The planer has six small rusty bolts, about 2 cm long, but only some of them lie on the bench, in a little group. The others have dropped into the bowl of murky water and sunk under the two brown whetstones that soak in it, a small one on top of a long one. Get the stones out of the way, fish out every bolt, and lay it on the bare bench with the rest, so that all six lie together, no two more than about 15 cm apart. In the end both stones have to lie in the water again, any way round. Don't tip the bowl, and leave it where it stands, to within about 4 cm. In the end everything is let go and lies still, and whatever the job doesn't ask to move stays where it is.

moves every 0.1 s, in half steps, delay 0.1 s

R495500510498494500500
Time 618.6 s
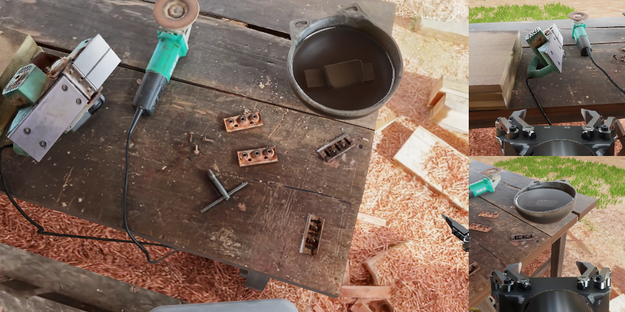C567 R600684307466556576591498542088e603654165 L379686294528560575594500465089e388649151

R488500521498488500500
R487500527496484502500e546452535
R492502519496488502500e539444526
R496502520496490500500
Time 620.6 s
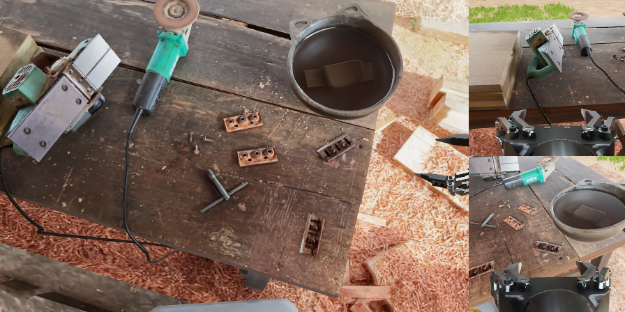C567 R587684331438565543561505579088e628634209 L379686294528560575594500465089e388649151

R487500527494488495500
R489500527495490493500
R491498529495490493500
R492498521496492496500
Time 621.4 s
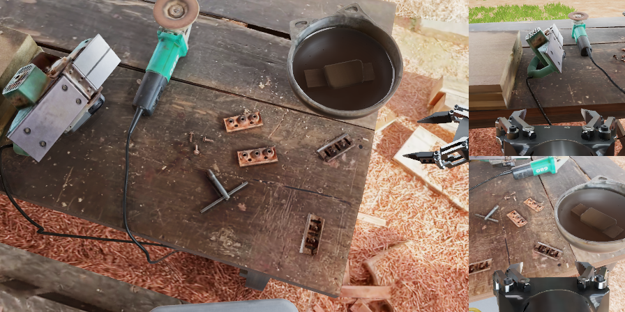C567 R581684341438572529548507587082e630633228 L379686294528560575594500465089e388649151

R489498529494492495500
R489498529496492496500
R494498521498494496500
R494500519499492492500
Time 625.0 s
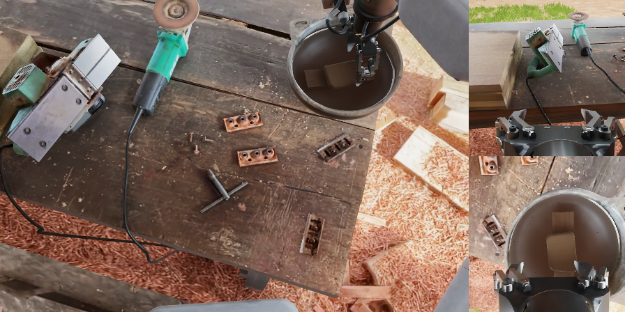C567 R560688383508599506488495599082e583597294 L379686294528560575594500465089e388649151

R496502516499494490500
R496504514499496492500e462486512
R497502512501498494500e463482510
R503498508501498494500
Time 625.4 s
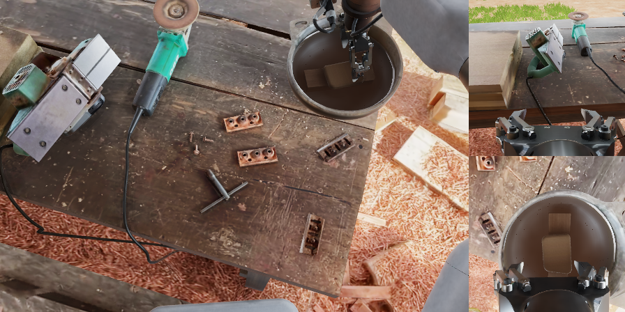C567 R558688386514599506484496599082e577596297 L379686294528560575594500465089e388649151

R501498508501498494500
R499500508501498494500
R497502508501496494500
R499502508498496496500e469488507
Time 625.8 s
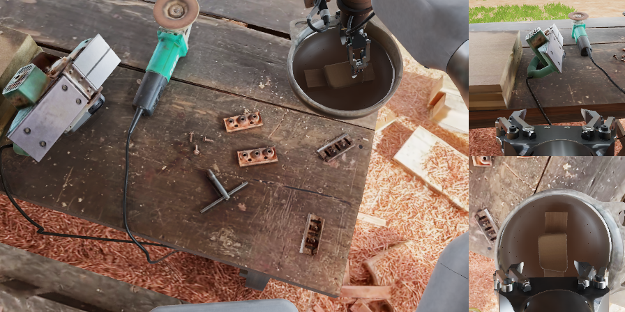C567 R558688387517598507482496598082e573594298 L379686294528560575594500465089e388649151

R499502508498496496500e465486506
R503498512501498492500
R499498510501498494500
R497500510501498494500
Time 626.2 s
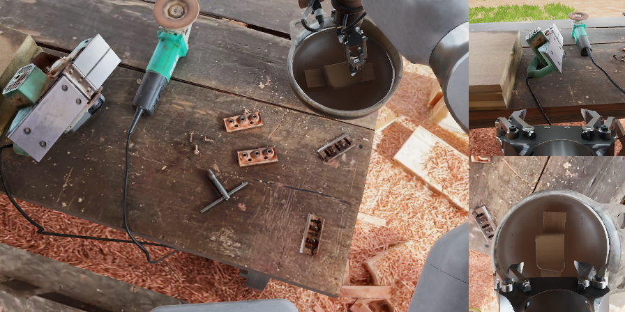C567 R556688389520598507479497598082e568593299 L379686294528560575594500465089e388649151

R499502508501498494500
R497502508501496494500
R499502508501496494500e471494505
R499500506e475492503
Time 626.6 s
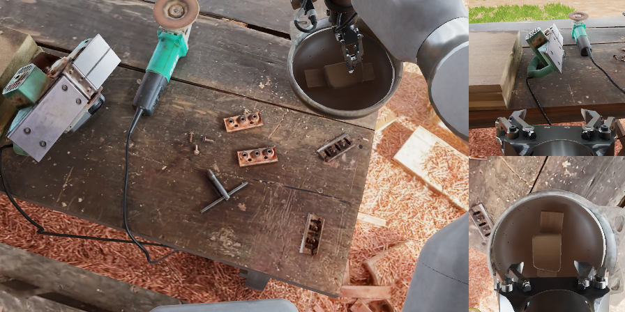C567 R556689391523597508477498597082e565593300 L379686294528560575594500465089e388649151

R504496504
R504498502
hold
hold
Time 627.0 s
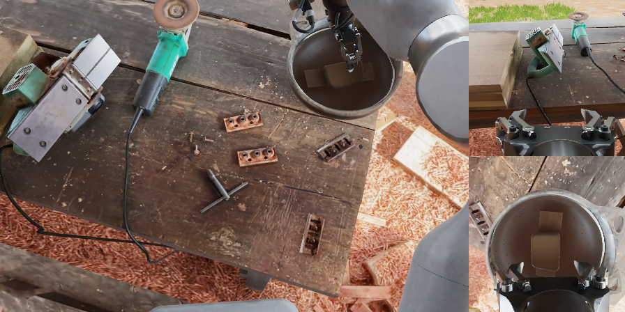C567 R556689391524597508477498597082e563593300 L379686294528560575594500465089e388649151

hold
R504512500
R506522499
R506532497
R506532497
R508528497498502500500
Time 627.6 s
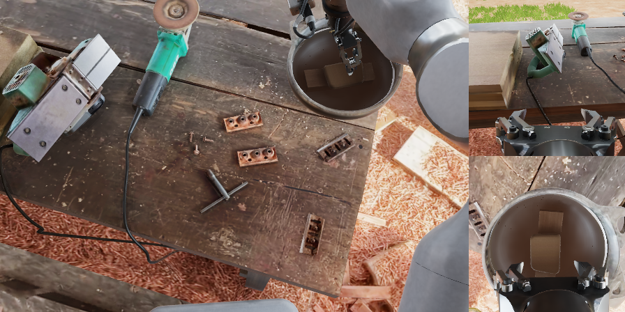C567 R557693391524597508477497597082e563594301 L379686294528560575594500465089e388649151

R508526497
R506518499
R506516501
R506518499
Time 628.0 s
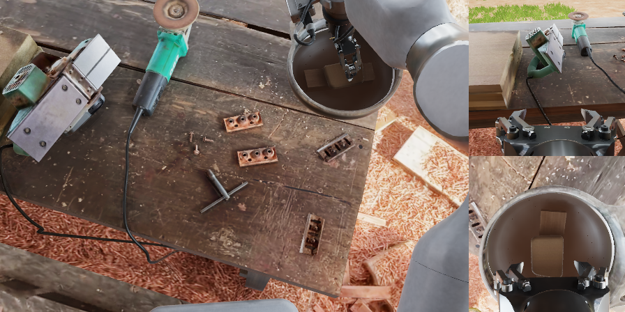C567 R558697391524597508477498597082e564596302 L379686294528560575594500465089e388649151

R506520499
R506516499e494500501
R504514498e494500501
R504512498
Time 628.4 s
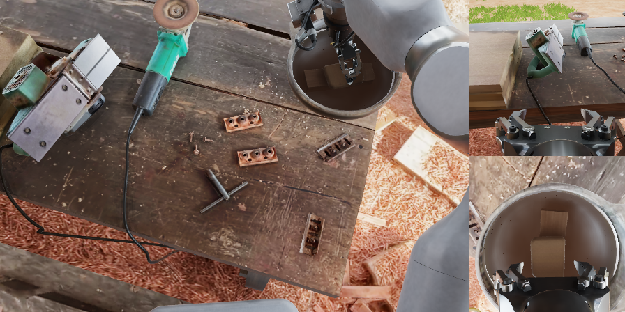C567 R559701391524597507478498597082e564597302 L379686294528560575594500465089e388649151

R502512500
R502512498
R504512498
R504510498
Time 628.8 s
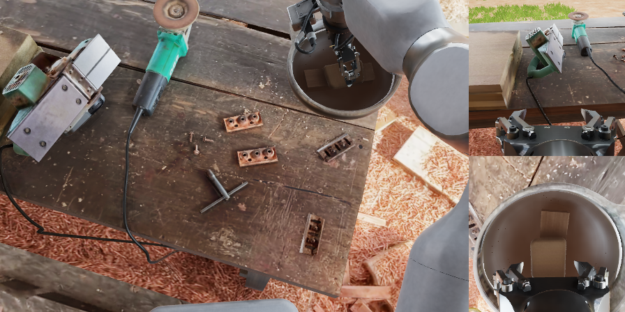C567 R559702391524597508477498597082e563598303 L379686294528560575594500465089e388649151

R504512498
R504510500
R504510500
R506510501
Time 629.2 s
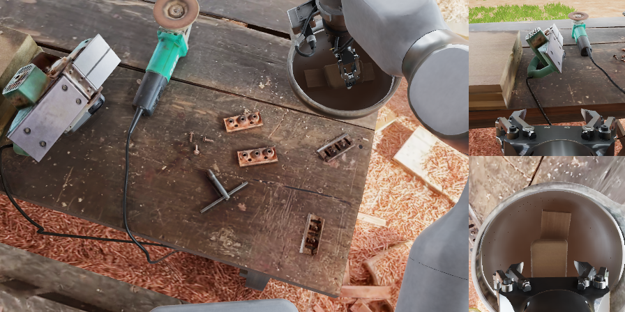C567 R559704391524597507477498597082e564599303 L379686294528560575594500465089e388649151

R506510501
R506510501
R506510501
R504508500
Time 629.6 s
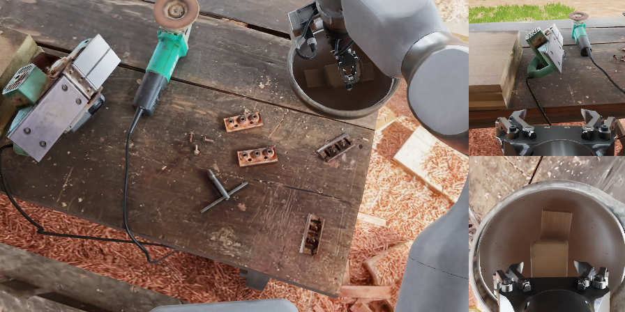C567 R560706391524597507477498597082e564599303 L379686294528560575594500465089e388649151

R504502500500502500464
R502500500500502500464
R502500500500502500473
R502502500500500500487
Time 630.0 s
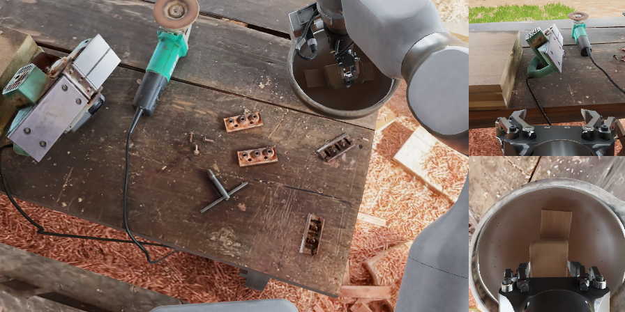C567 R560706391524597507478498598059e563599303 L379686294528560575594500465089e388649151

R502502500500500500487
R502500500500500500487
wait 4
R463468504500492500490e492490497
R395408507500476500490e475472493
R368384510502470502490e469464491
R417430509504482502490e481478494
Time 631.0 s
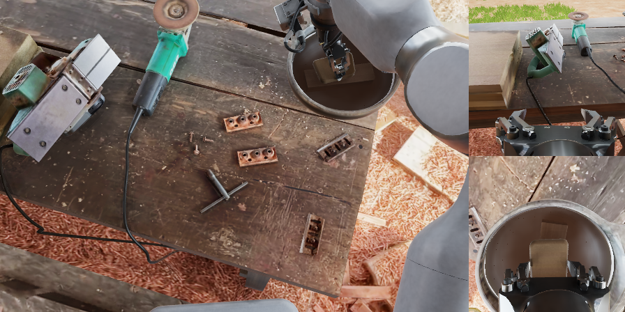C567 R544692392523597510465498594059e562597303 L379686294528560575594500465089e388649151

R484484500
R500502498
hold
hold
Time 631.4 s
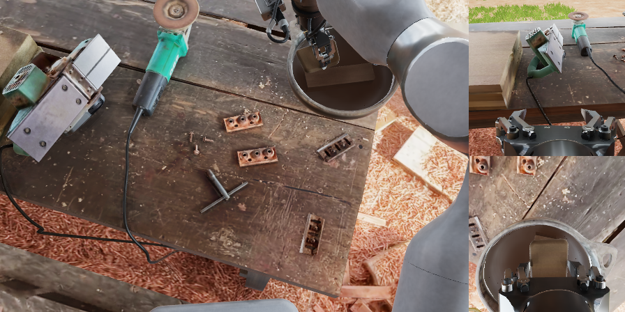C567 R542691392523597511464498593059e558596303 L379686294528560575594500465089e388649151

R457500505500484500490e485508506
R366500513500450500490e456522517
R290500509498424502490e433532525
R311500497498436502490e439530522
R414500497500474502490e475516509
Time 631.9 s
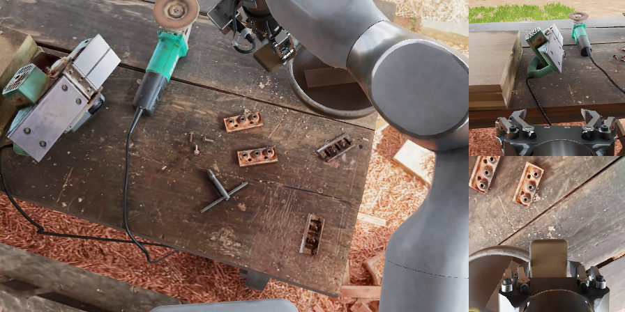C567 R510691392517597519429499571059e552599305 L379686294528560575594500465089e388649151

R486498502
R504498504
hold
hold
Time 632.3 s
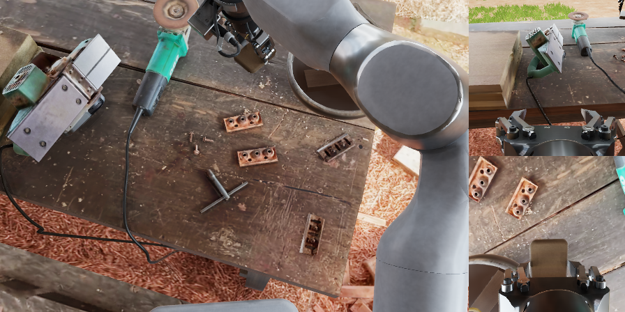C567 R508691393516597519428498570059e550603307 L379686294528560575594500465089e388649151

hold
R500530502500494500490e507518507
R502598504500484500490e522558519
R501656494498476500490e533592526
R496640481496478502490e528584519
R490566485496488502490e513540507
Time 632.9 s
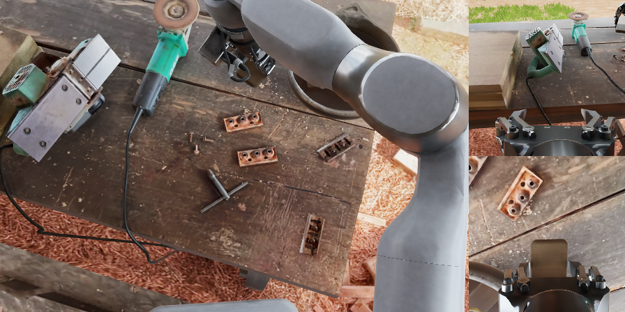C567 R509714393514597522420499560059e554612309 L379686294528560575594500465089e388649151

R492510497
R496496502
hold
hold
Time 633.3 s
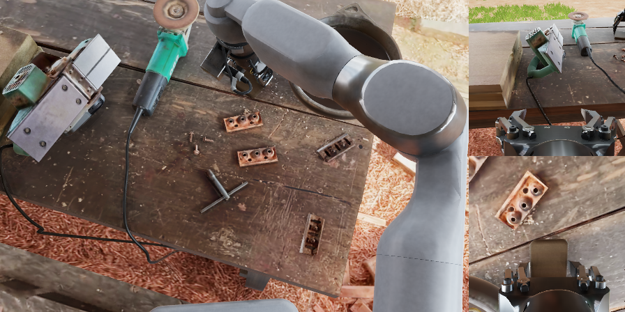C567 R508715392514597521419499558059e555616310 L379686294528560575594500465089e388649151

R500504500
R500506500
R498510500
R498510500
R500512500
R502508500
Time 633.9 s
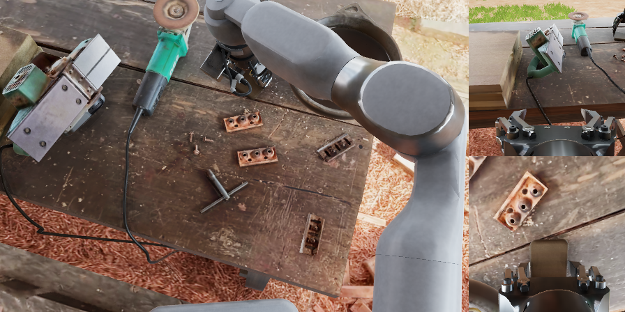C567 R507717392513597521419498558059e555617310 L379686294528560575594500465089e388649151

R502504500500500500523
R500502500500500500523
R500502500500500500518
R500502500500500500506
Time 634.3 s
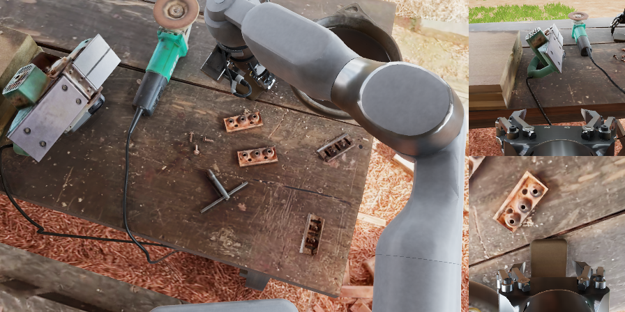C567 R508717392513597521419498558080e555617310 L379686294528560575594500465089e388649151

hold
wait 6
R504492500500504500500e500494498
R514470502498514500500e492478497
R526436505496524500500e483456492
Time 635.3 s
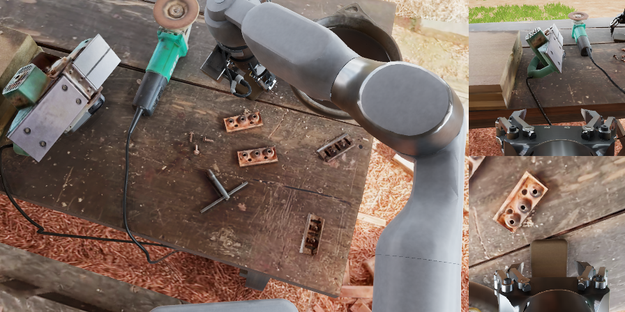C567 R508716392514597519421499562081e553614310 L379686294528560575594500465089e388649151

R531404509496532502500e477438487
R531384509498536502500e474430481
R525374509500536504500e472430479
R511378505499532506500e472436477
